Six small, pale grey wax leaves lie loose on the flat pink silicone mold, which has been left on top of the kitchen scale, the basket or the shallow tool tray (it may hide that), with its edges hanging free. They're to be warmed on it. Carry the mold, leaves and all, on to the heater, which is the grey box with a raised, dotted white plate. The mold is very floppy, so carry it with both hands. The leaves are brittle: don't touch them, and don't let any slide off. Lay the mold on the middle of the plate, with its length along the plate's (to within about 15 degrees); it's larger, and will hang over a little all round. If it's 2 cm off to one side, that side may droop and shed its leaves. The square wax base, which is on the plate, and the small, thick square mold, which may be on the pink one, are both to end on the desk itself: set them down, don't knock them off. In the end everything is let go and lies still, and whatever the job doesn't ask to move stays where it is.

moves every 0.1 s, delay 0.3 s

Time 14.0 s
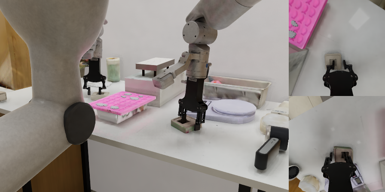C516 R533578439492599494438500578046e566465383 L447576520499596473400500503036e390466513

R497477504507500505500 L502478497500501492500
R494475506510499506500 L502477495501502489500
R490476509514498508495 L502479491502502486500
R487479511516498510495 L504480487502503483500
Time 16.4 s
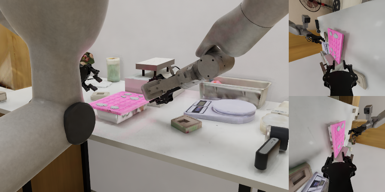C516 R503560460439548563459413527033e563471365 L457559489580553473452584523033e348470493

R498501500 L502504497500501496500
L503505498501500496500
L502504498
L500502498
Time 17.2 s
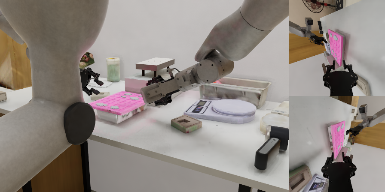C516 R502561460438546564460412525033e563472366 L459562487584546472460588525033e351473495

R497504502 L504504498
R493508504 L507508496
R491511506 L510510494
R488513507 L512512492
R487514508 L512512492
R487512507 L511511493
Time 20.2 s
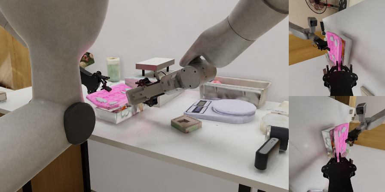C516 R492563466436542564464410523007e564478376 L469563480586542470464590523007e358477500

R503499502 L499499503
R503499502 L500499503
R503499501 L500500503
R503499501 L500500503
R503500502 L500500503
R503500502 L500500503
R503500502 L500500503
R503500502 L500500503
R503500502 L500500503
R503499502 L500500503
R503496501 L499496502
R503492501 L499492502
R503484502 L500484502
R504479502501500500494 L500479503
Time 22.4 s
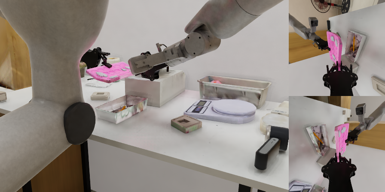C516 R493541469434542563464409523006e563469366 L470541482586542471463591521006e349469493

R515487522e502503509 L511488523e505503505
R516492524501499499494e502506513 L512492524502499499494e507505506
R519496528 L515496528
R517497525 L513497525501498500494
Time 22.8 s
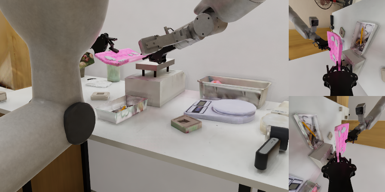C516 R499531478433541562464409521006e564467369 L476530491587541472463591521006e350467495

R516499525 L513500525
R519501530 L516501530
R518500528501500500494 L515501528
R518501528 L515502527500498500494
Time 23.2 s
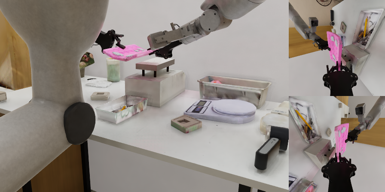C516 R505530487432541561464409521006e565469376 L481529500587541474463591521006e354469498

R520503531501499499494 L517504530
R517503527 L514503527
R517504527 L514504526501498499494e516509507
R518505528e495512525 L515506527e518511507
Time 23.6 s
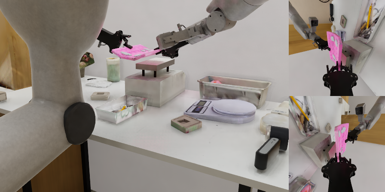C516 R511531498432541560463409520006e565470386 L487530510587541475463591520006e362470503

R514505523e495512520 L512506522
R512507519500500501494 L509506519
R511507517 L509507517
R511506516 L508507516
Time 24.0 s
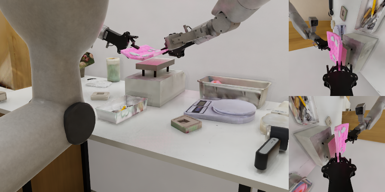C516 R517532508431542560462409520006e564473396 L493532520588541476463591520006e369473507

R507503509 L504505509
R506503507 L503504507
R506504508 L503505507500499500494
R506504508 L503505508
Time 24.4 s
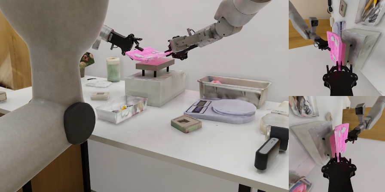C516 R521535514431541559463409520006e562476402 L496534526588541476463591520006e375474509

R505503507 L502505507
R504501504 L501503504
R503502502 L500504503
R503504502 L500505502
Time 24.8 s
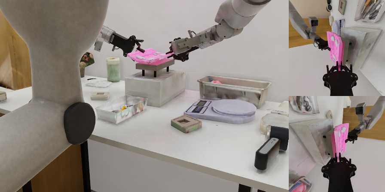C516 R522537517431541559463409520006e561477405 L498536528588541477463591519006e377475510

R503504502 L500505502
R502503502 L500505502
R502503502 L500504502
R502503501 L500503501
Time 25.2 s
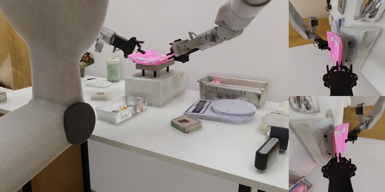C516 R523538517431541559463409520006e561477406 L498537529588541477463591519006e378476510

R502502501 L499502501
R502502501 L499502501
R502502501 L499502501
R502502501
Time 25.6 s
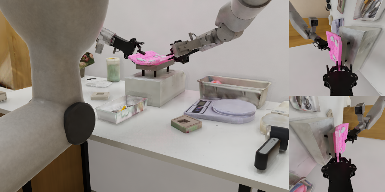C516 R523539517431541559463409519006e560478407 L498538529588541477463591519006e379477510

R502502500
R502501500
R502501500
R502501500
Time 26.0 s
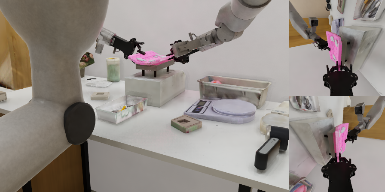C516 R523539518431541559463409519006e560478407 L498538529588541477463591519006e379477510

R502501500
R502501500
R502501500
R502501500
R502502500500500499507 L500501500500500501507
R502502500
R502502500500500499514 L500502500500500500514
R501502500
R500501500500500501507 L501500498500500500507
R499498500 L501496497
R502499498500499501505 L498496499499501498505
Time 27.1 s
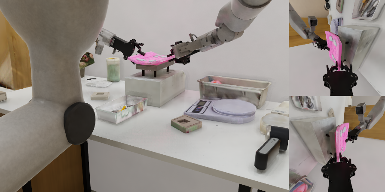C516 R524540517431542559462410520014e560478407 L498540530588542478462590520014e379477510

R504499497500499501505 L495496502499501498505
R509498495500500500508 L490497505500500499508
R512496493501500500506 L487496506500500500506
R517491491501500500513 L484491506499501499514
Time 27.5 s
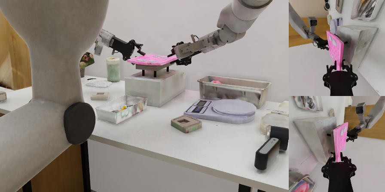C516 R525541517431542559462410520021e560478407 L497540530588542478462590520021e378477510

R519487491500500501511 L483486508499501499511
R521478491501500501522 L480479512500500499522
R522472490501500500517 L480471511501500499517
R519468492501500500523 L484468508500500499523
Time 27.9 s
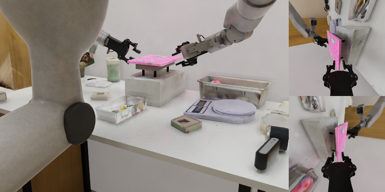C516 R531540513431542559462410520033e561477404 L490539533588542477462590519034e375475509

R515468494501500500515 L488467506500500498514
R509474497501500500513 L493475503500501498513
R506481499501500500506 L496481501500501499507
R501489500e501490501 L499489499
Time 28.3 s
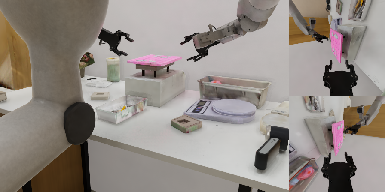C516 R539531509431542559462410521060e563473400 L482530538588543478461590519060e369471507

R499493501e500493502 L501492499
R498495501 L502495497
R497495501 L503495497
R497496501 L503496497
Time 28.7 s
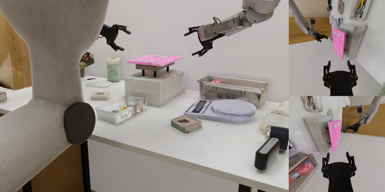C516 R542526508432542560462410521069e564470399 L480525539588543478461590520069e367469506

R497496501 L502496497
R498497501 L502496497
R498498501 L501498498
hold
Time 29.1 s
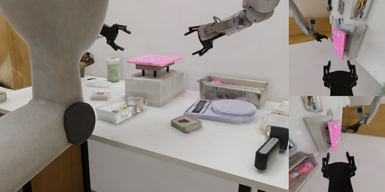C516 R542525508432542560462410520069e564469399 L480525539588542478461590520069e367469506

hold
hold
hold
hold
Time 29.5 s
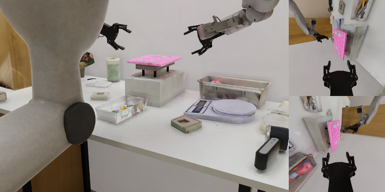C516 R541525508431542559462410520069e564469399 L480524539588542478462590520069e367469506

hold
hold
hold
hold
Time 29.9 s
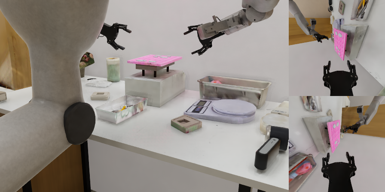C516 R541525508431542559462410520069e564469399 L480524539588542478462591520069e367469506

hold
hold
hold
hold
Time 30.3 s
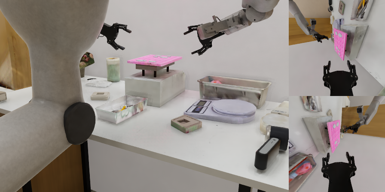C516 R541525508431542559462410520069e564469399 L480524539588542478462591520069e367469506

hold
hold
hold
hold
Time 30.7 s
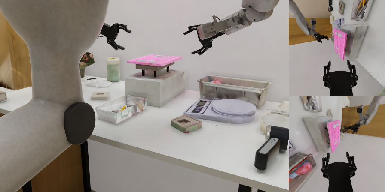C516 R541525508431542559462410520069e564469399 L480524539588542478462591520069e367469506

done
